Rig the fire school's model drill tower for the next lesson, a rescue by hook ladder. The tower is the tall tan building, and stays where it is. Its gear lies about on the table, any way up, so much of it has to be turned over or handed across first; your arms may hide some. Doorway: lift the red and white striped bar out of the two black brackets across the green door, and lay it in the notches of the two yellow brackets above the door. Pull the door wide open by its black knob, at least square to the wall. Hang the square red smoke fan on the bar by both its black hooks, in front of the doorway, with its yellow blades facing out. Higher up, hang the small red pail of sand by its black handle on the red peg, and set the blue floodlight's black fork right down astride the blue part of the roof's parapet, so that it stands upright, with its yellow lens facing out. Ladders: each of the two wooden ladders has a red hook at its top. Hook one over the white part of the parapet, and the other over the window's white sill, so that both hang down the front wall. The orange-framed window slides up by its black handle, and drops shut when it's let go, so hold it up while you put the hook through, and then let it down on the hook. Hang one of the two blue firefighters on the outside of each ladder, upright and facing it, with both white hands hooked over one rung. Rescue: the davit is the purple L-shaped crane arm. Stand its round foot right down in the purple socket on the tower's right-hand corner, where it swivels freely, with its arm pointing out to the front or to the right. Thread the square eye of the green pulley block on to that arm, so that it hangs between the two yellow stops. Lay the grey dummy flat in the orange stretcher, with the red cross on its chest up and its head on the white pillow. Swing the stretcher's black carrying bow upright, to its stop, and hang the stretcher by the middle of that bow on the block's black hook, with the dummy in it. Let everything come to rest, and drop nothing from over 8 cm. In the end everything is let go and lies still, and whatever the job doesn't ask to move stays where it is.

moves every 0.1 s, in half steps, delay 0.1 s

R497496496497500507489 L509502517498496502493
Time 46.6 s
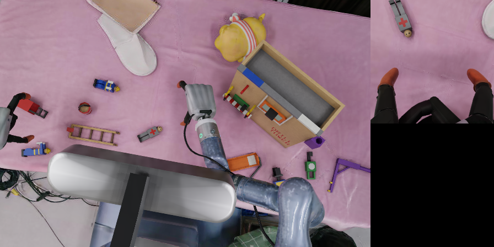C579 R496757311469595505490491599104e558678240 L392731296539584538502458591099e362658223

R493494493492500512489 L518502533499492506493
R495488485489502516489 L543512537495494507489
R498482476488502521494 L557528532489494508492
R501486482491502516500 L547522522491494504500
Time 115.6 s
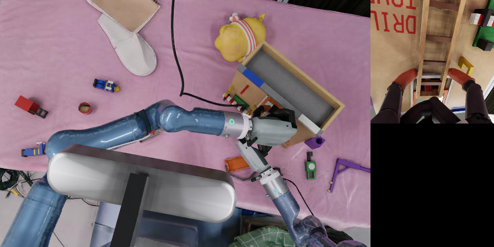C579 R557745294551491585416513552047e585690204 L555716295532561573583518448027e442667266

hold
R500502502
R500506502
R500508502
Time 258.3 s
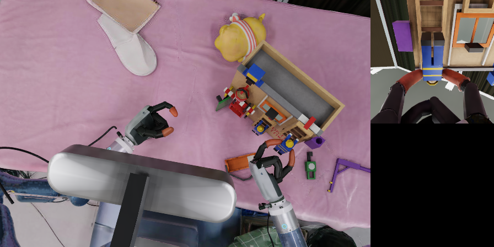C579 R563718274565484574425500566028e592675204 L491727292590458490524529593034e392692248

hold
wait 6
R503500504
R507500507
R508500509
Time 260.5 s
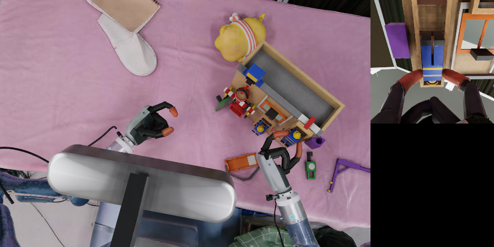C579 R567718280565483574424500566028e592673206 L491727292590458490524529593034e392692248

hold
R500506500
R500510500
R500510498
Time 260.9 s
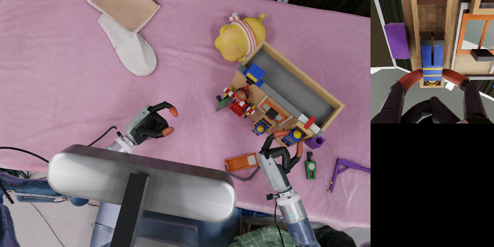C579 R568718280564483574424500566028e592674206 L491727292590458490524529593034e392692248

R500510498
R500512498
R498514498
R498514498
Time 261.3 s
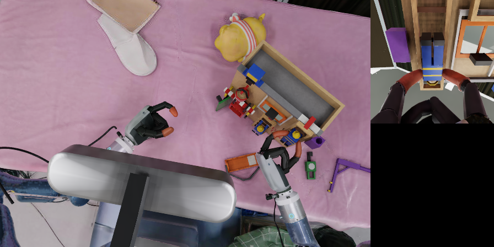C579 R567720280564483575424500565028e591675206 L491727292590458490524529593034e392692248

R499512496
R500508498
R500504498
hold
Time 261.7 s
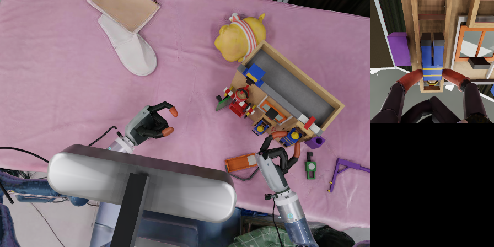C579 R567722280565483574425500566028e591677206 L491727292590458490524529593034e392692248

hold
R500502498500502500520 L483490497
R500502498500502500520 L468480494
R485504484500500500516 L454472494
R474508470500500500505 L451470491
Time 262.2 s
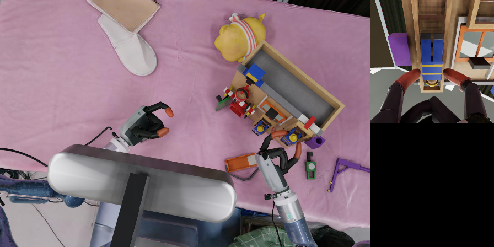C579 R567722279565482574425501566036e591678205 L487724291590458490524530593034e389689247

R462510458497498507500 L452472493
R461510456496498509500 L456474492
R465502466489496516500 L460474493
R469496475482494524500 L460476493
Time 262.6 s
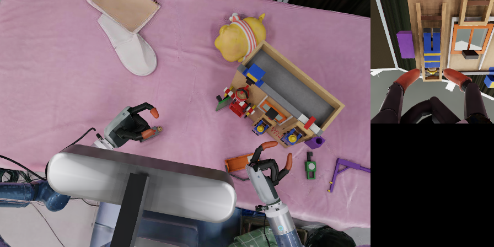C579 R560724272565487575424499565037e591680203 L478718289590458490524530593034e381682246

R471490485481494528506 L462476493
R466490494479492528506 L462478493
R462492501477494529505 L466480494
R460496505477496529500 L471482495
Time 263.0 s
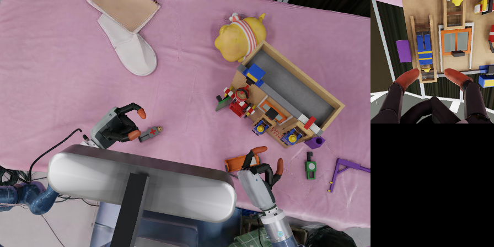C579 R554722269561512578422491562039e592674204 L470713287590458490524530593034e376675244

R455500508475496531505 L473482495
R452502513475498529505 L473482495
R446506516477498529505 L473484495
R440510517477498529500 L475484495
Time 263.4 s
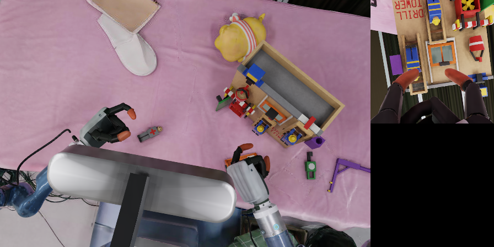C579 R544723271554539574424485563041e591668209 L464710286590458490524530593034e373670242

R436516518475500527505 L477486496
R432518519475502529505 L481488495
R453512511485500517500 L489494498
R454514513486500515500 L489494498
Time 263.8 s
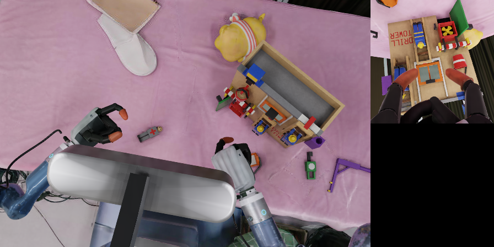C579 R533726275545561566428481567043e588667216 L460707286590458490523530593035e371666240

R444522516479502520500 L485490497
R445516512483500519500 L487492498
R447520512485502517500 L489494498
R440528517481504518500 L487492496
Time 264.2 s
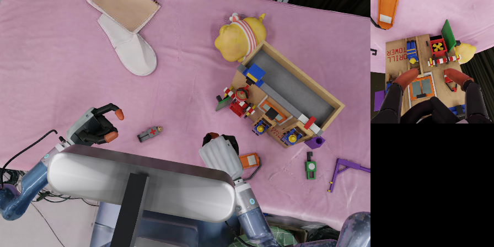C579 R524730278538573557432480570043e584668222 L458706285590458490524530593035e370664240

R440524515483502517500 L487492498
R440526515483502517500 L494496499
R438532518481504518500
R434532518481504516500
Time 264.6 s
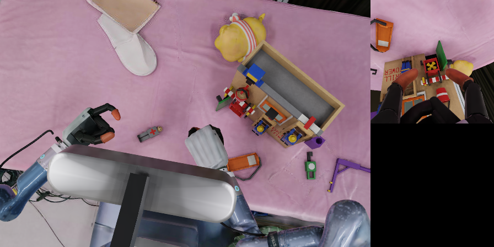C579 R512735282529584545437481575043e578672228 L456704285590458490523529593035e369662239

R434534518483504515500
R434534518483506515500
R436538516483506515500
R455524510488502510500
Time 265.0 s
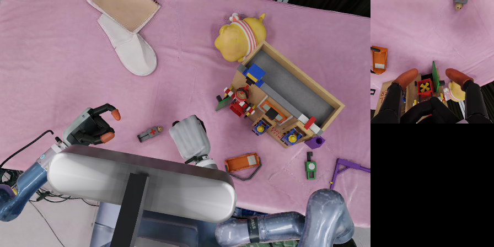C579 R500742286521592532443484581043e570677233 L456704285590458490524529593035e369662239

R457528510487502508500
R448534516486506511500
R435540514484506513500
R455528508489502508500
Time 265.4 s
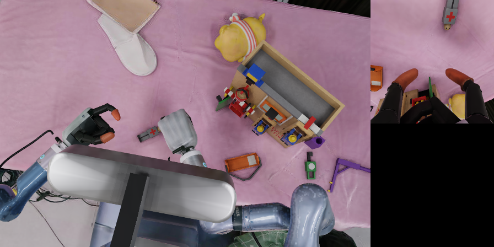C579 R490749289514596522447488584043e562680237 L456704285590458490524529593035e369662239

R459530508489502508500e464510513
R452540513486506511500
R443546513484506511500
R461532507489504508500
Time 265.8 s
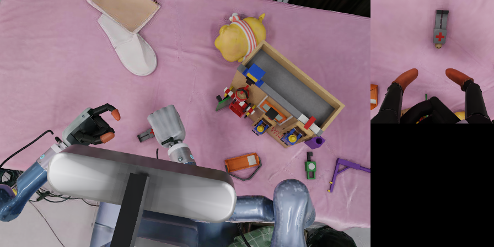C579 R481756292507599513451492587043e555684239 L456704285590458490524529593035e369662239

R470532503489504506500
R472536505489504506500
R474534503491502506500
R480528502493502505500
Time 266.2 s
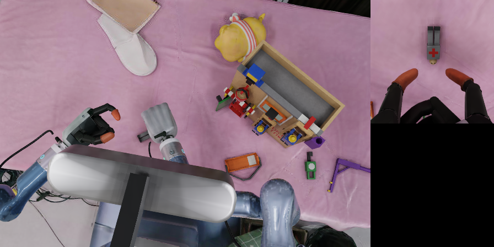C579 R475762294502600505455496589043e549687239 L456704285590458490524529593035e369662239

R484520501494502503500
R489518498e485500505
R495518497e487498505
R500518498
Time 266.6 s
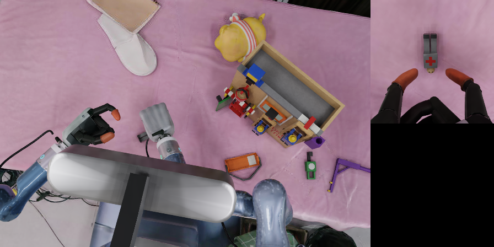C579 R473766294500600502457498590044e546689239 L456704285590458490524530593035e369662239

R498514498
R497512496
R497514496
R500514498
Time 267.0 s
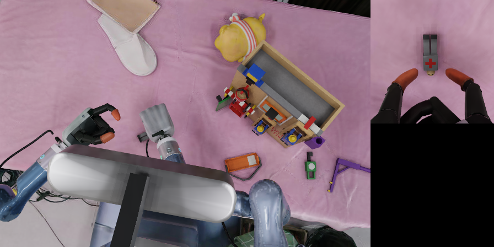C579 R473769294500600503456498590044e545690239 L456704285590458490524530593035e369662239

R499512496
R499506496
R499504496e495492505
Re495492505
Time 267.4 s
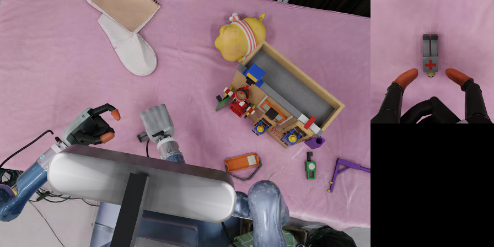C579 R473771294500600502456498590044e544691238 L456704285590458490524530593035e369662239

hold
hold
hold
hold
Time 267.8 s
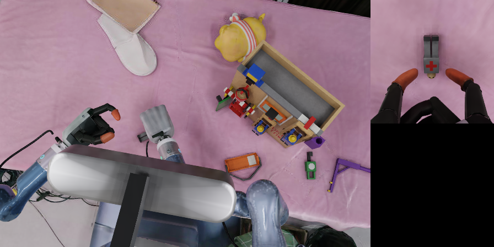C579 R473771294500600502456498590044e543690239 L456704285590458490524530593035e369662239

R500504500
R498510500498498500500
R496512499
R495508497
R497508496
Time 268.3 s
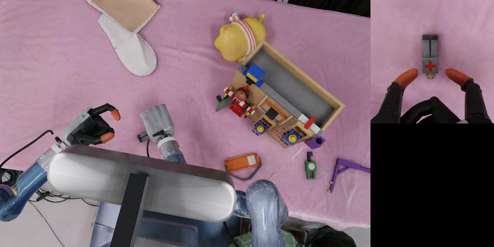C579 R473772294500600502456499590044e543690239 L456704285590458490524530593035e369662239

R498512498500496500500
R498514498e491496504
R499510496e489494506
R498508498
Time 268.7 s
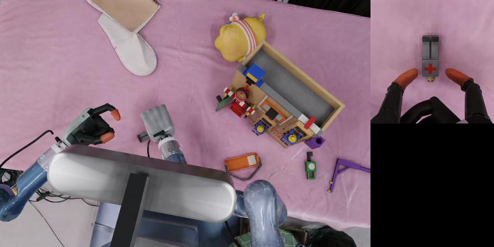C579 R473774294500600501455499589044e543690239 L456704285590458490524530593035e369662239

R500508502
R498512498
R497510494
R497510494
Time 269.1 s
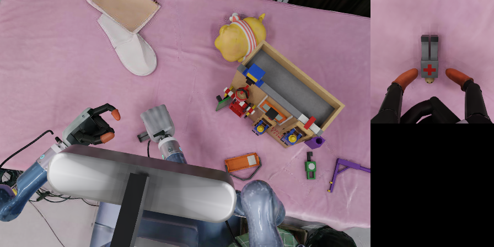C579 R473776295500600502454498589044e541691239 L456704285590458490524530593035e369662239

R497512496
R497512496e486498503
R497508496500500500460e489496504
R498502498502498498460
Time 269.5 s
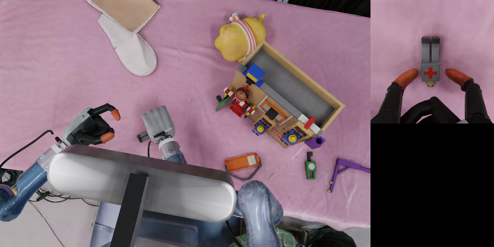C579 R473777294500600502455499589035e540691238 L456704285590458490524530593035e369662239

R500502498500500500478
R497502496500500500477
R497502496500500500477
hold
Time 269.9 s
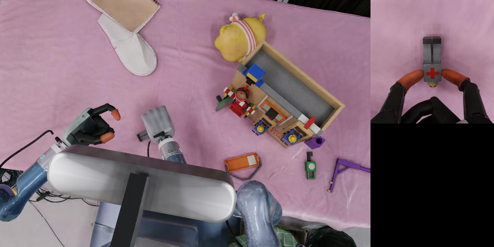C579 R473777294500600502455498589028e540691239 L456704285590458490524530593035e369662239

hold
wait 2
R500482498
R500462498
R512444490
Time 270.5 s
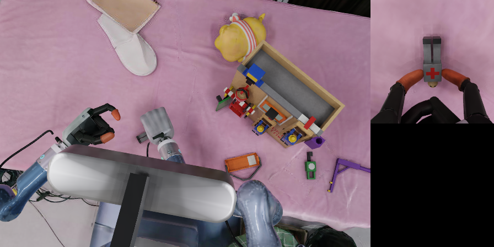C579 R472776293501600501454499589028e541690239 L456704285590458490524530593035e369662239

R524440477502506502490
R540460462500508500490
R551478456500508500490e538488497
R556488453500508500490
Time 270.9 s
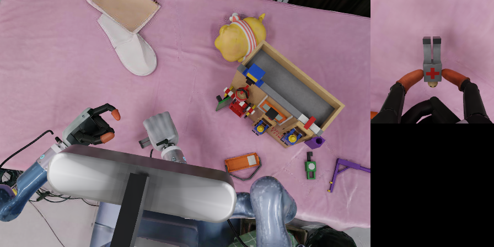C579 R477768286500600501456499590028e547685240 L456704285590458490524530593035e369662239

R559490457502508502490
R560492460502508502490
R562494460502508500490
R539494479
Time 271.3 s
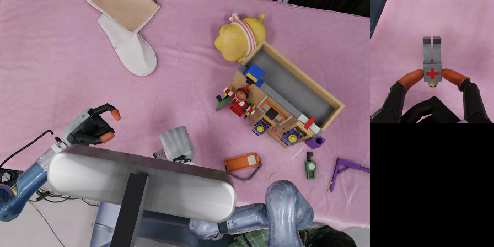C579 R489767276500600502460499592028e555686238 L456704285590458490524530593035e369662239

R543494482500506500490
R557490477500506502490
R572494470500508500490
R546494485502506500490e524492489
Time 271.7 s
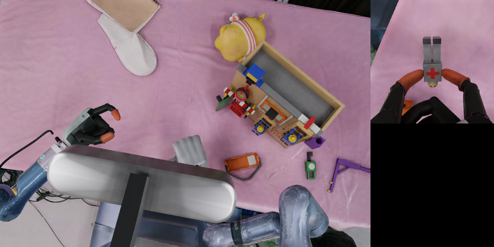C579 R498766270500600501463499593028e562685234 L456704285590458490524530593035e369662239

R547492489502506500490e523488492
R559488487502506500490
R576492484502508500490
R550492493502506500490
